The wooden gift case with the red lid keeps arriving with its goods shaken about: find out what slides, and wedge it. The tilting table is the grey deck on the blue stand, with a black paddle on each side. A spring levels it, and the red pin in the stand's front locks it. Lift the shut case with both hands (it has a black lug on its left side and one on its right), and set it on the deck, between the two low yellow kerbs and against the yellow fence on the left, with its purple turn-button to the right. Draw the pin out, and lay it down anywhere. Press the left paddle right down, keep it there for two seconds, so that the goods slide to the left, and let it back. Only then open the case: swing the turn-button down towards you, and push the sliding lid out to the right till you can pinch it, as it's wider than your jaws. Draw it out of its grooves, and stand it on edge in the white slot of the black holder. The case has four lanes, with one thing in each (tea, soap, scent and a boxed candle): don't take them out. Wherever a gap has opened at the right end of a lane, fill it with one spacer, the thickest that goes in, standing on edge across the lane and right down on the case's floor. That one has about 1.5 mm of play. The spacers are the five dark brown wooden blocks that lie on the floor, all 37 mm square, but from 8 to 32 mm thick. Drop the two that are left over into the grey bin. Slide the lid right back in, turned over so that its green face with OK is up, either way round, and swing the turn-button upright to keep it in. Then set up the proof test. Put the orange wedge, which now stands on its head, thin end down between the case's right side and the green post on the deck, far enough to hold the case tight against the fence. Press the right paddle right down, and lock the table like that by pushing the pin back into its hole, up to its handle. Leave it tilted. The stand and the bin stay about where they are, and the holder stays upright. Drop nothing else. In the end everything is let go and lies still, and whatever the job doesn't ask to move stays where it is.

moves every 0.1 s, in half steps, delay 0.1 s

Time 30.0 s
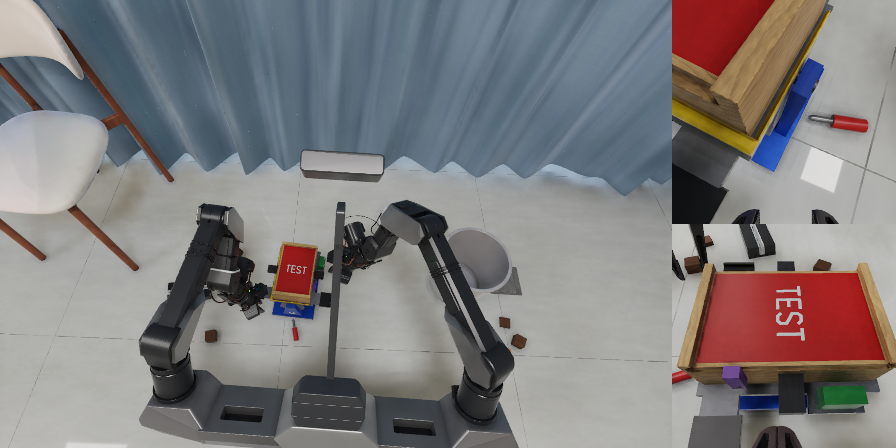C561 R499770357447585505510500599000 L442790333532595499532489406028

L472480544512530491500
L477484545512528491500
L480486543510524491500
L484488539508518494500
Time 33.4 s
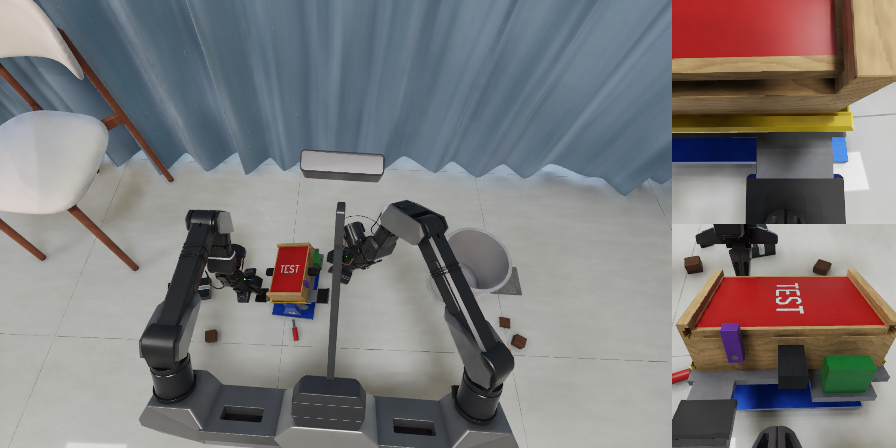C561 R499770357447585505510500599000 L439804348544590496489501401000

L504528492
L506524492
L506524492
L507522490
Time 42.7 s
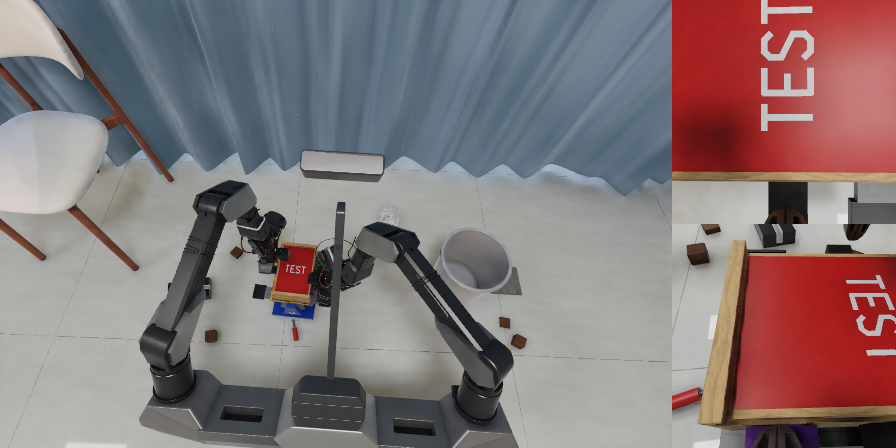C561 R485785345448585506511499599000 L450781365501600500490500400000

R512486493
R522460495
R520464501490510509500
R509476512483520519500
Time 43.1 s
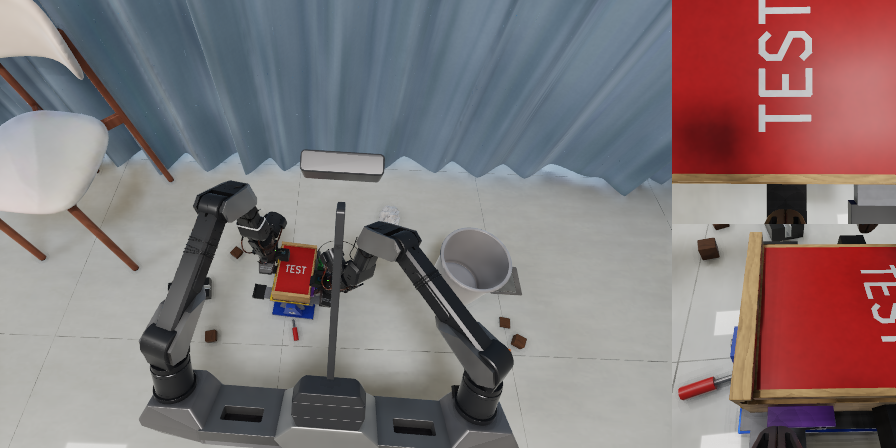C561 R487783342448586504511502599000 L450781365501600500490500401000

R513494509479522519500
R518504505477520517500
R516502505475520517500
R518504505475522517500
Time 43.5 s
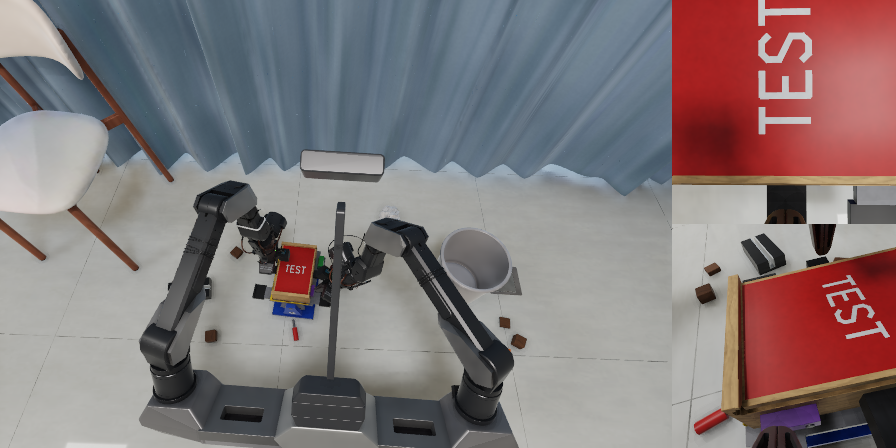C561 R488780344437577500524520595000 L450781365501600500490500401000

R518504503477520517500
R518504501477520515500
R516504503475520515500
R514502505475520517500
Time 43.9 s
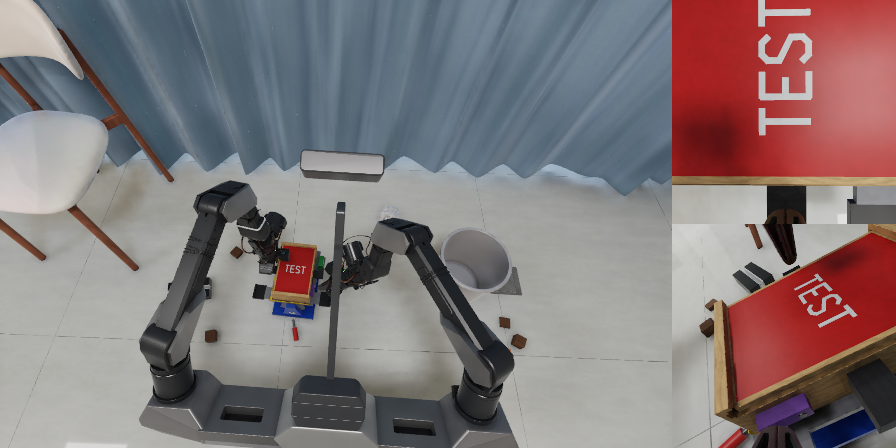C561 R490780345427568498534540585000 L450781365501600500490500401000

R518504507475520517500
R518504505475520517500
R518504503475520517500
R518502503475518517500
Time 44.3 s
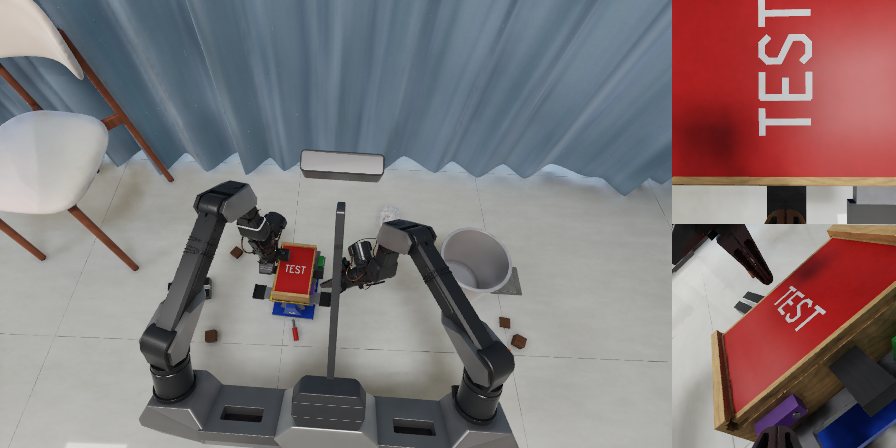C561 R492779347418557498539559570000 L450781365501600500490500401000

R520502503475518517500
R520502507475518517500
R520504505473516518500
R520504505473516518500
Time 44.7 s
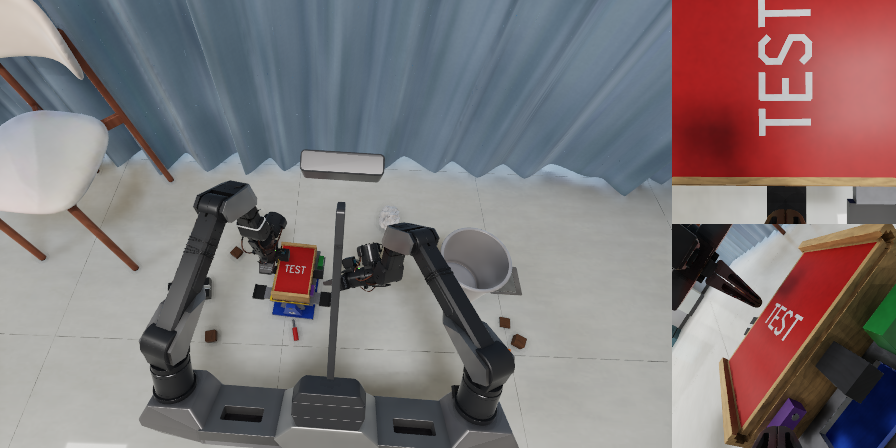C561 R495778349411545500538576552000 L450781365501600500490500401000

R521504509473518518500
R519502509473516518500
R520504507475516517500
R521502509475516517500
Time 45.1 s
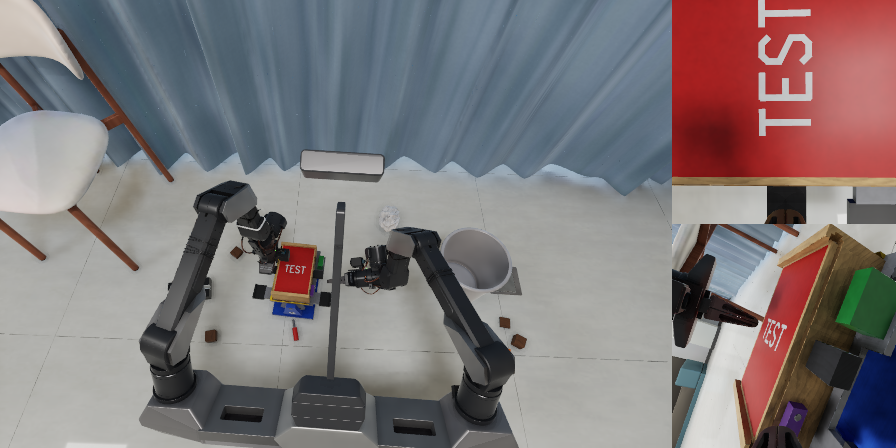C561 R498777351406533503532590531000 L450781365501600500490500401000

R523504509475512517500
R520504507479510515500
R516504507485510511500
R512502505484508509500
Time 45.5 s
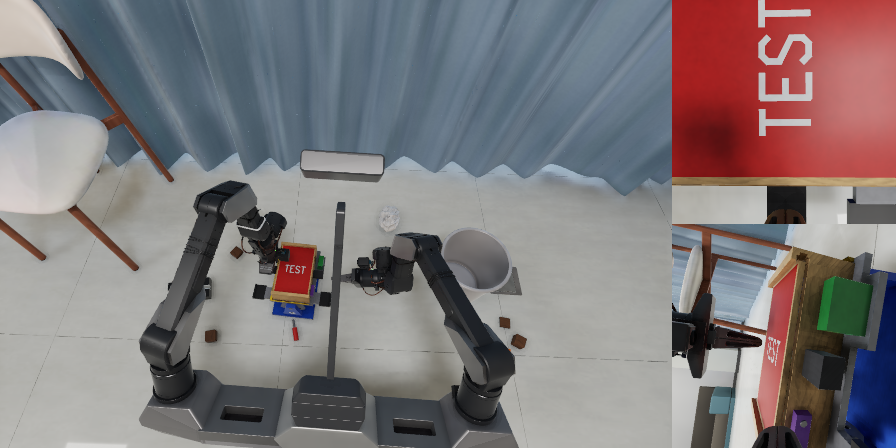C561 R501777353403523508523596512000 L450781365501600500490500401000

R512500505485506511500
R515500509485506511500
R512502507488506509500
R508502502
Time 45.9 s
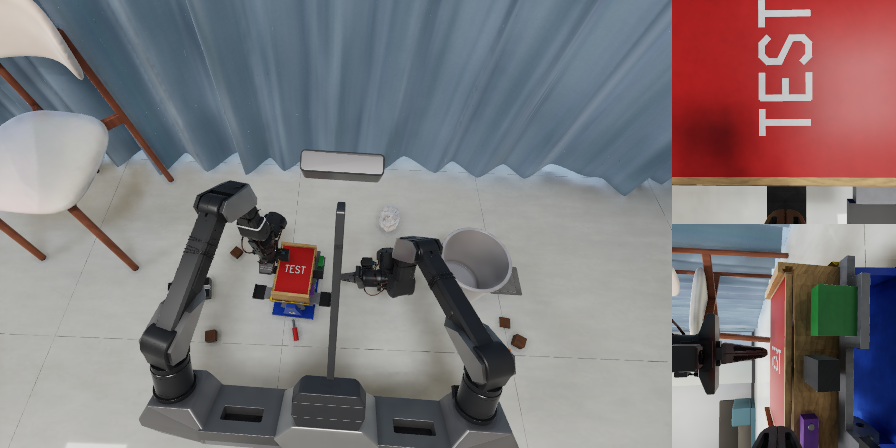C561 R503777355402517510517599499000 L450781365501600500490500401000

R504502498
hold
hold
hold
R502500500500500500526 L504508500498500500500
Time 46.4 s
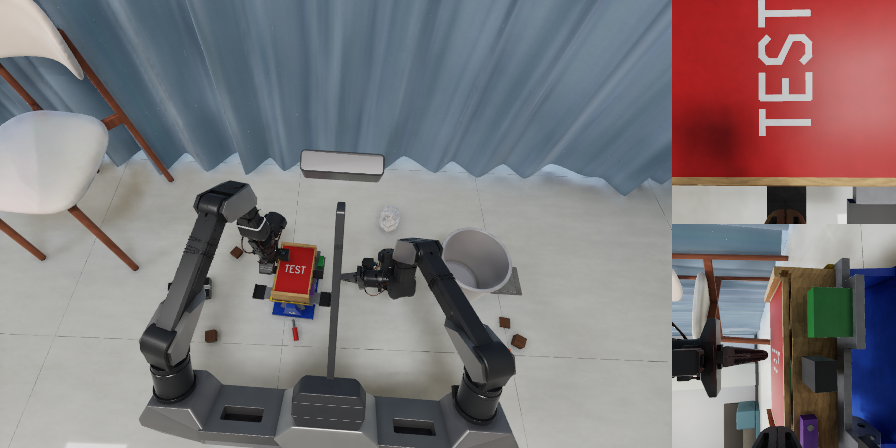C561 R504777355402516511516599498000 L450781365501600500490500401000

R500500500500500500526 L508516500496502502500
R500500500500500500518 L518514495
L526506495
L542502494
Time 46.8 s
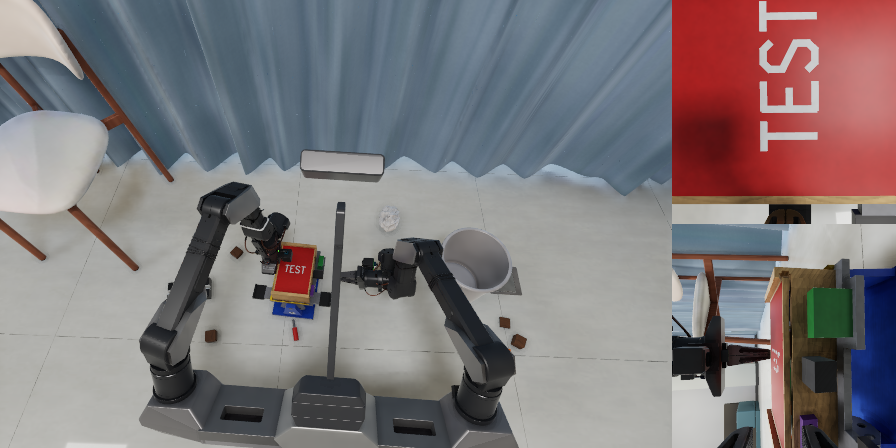C561 R504777355402516511515599498026 L453783365500600499489499401000

L552500493
L562502490
L562502490
L560502493
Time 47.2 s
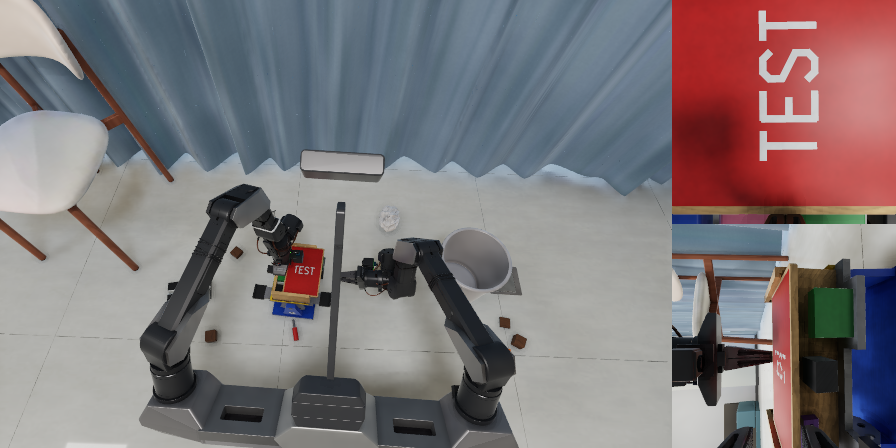C561 R504777355402516511515599498026 L462783364500600499490499401000

L558502493
L506496498
L456490501
L422486506
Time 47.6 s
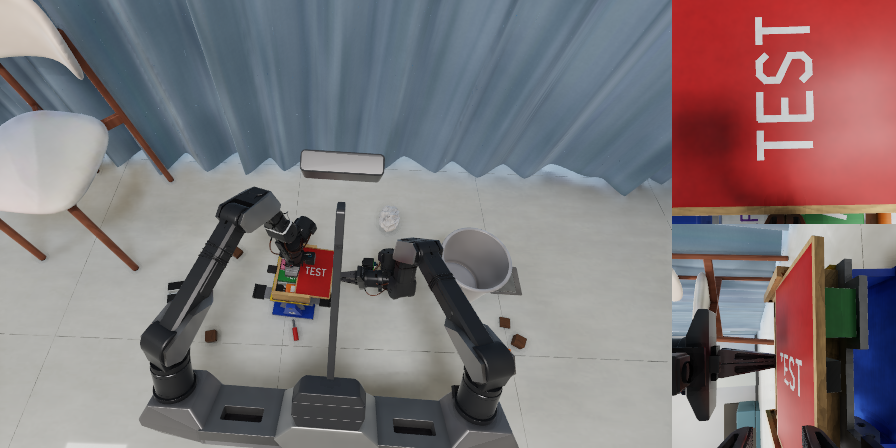C561 R504777355402516511515599498026 L469783363501600499488499401000

L440488509
L444494509
L434498506
L426500504
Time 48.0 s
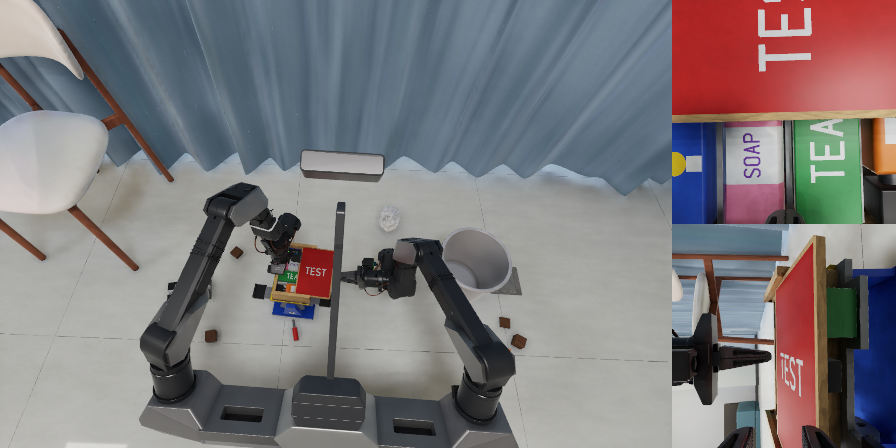C561 R504777355402516511515599498026 L458781364501600499488499401000

L446514503
L476530501
L480540497
L476544495
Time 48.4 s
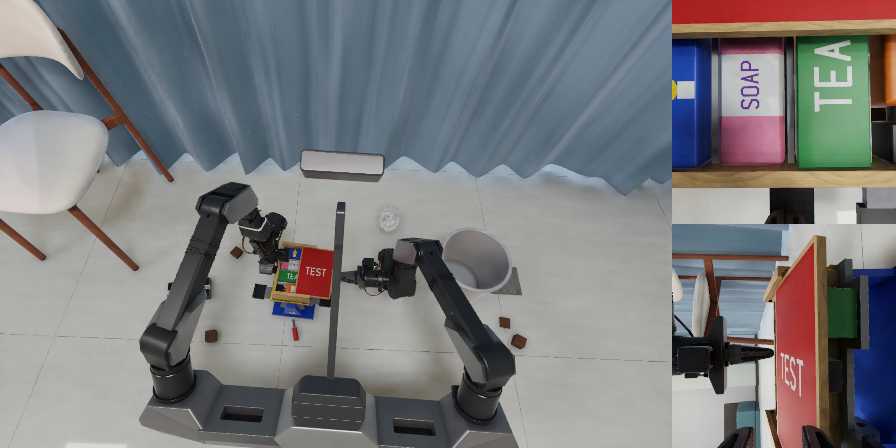C561 R504777355402516511515599498026 L450784365500600499489499401000

R486502507 L478528499
R471504514 L484518499
R463504516500498500500 L488512499
R463502510 L490508499
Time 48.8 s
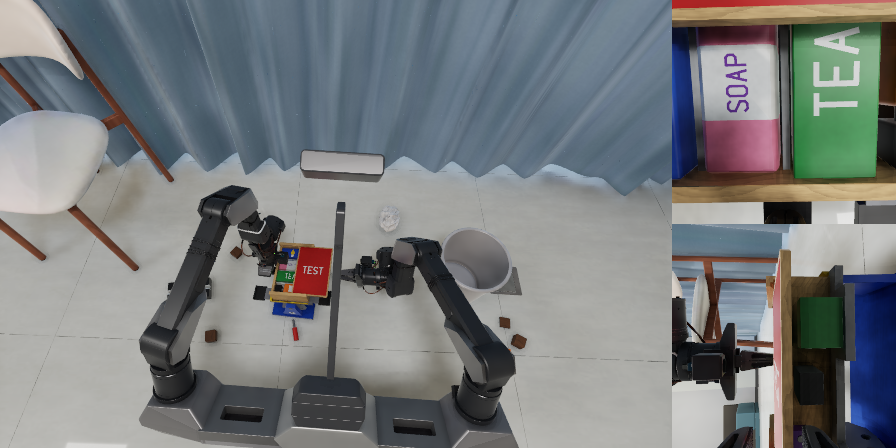C561 R501778357402516511515599498026 L448788365501600499488499401000

R471502510 L492506498
R482502503 L492504498
R484502501 L492504498
R484504503 L494502498
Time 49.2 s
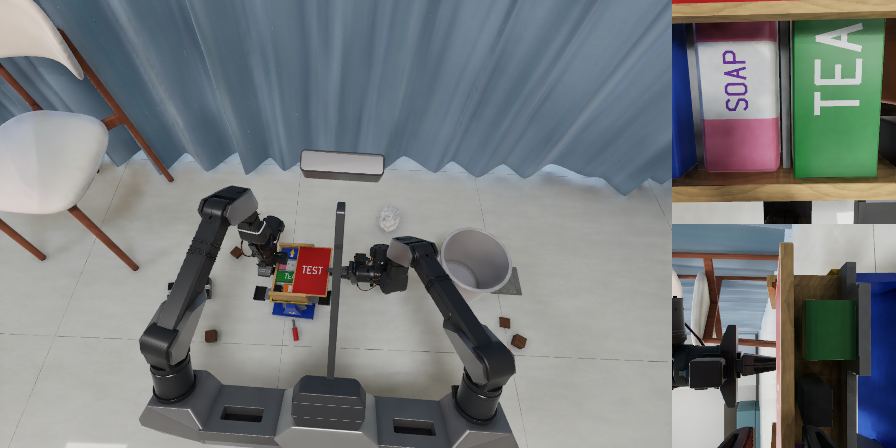C561 R497778359402515511515599499026 L448789365500600499489499401000

R480502503 L496502498
R480502503
R482502503
R484502503
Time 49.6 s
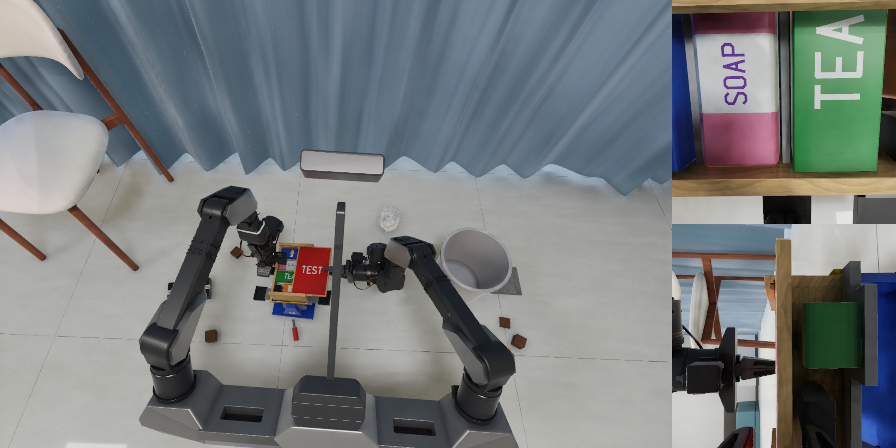C561 R495778360402515511515599499026 L447789365500600499489499401000

R490502501
R494502496
R496502496
R496502496
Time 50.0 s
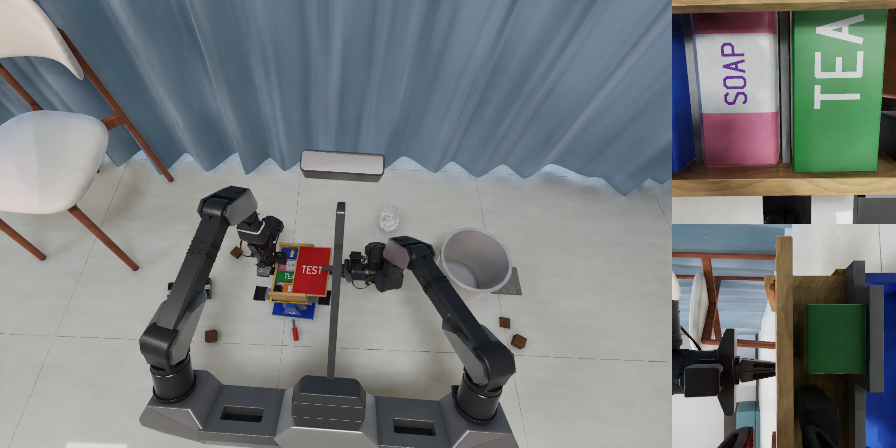C561 R493778361402515510515599499026 L447789365500600499489499401000

R496500498
R496500498
R496500498
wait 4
R500502498502498500475
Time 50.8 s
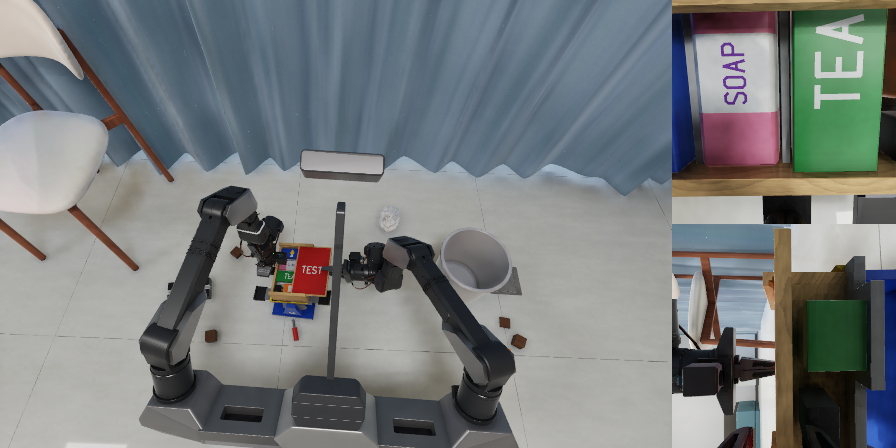C561 R493778361402515510515599498026 L447789365500600499489499401000

R500502498502500500475
R500500498500500500488
R502502498500500500495
R500500498502500500495
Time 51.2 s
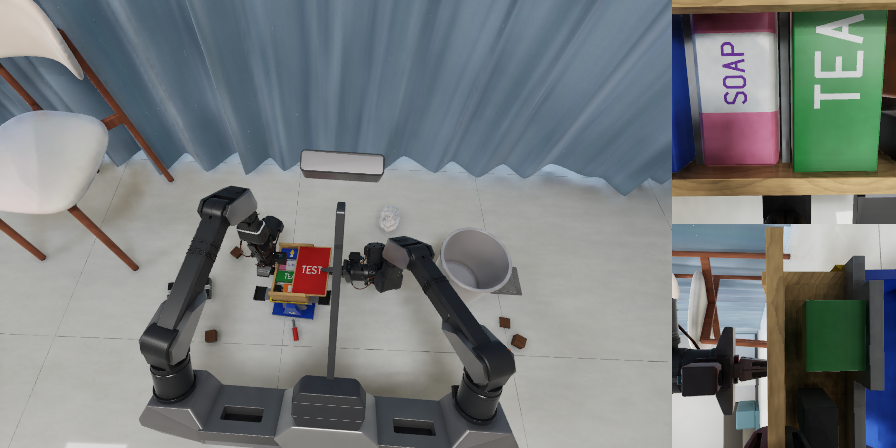C561 R493778360402515510515599499006 L447789365500600499489499401000

R500500498500500500495
R512498499
R524496497
R544492495
R560490495
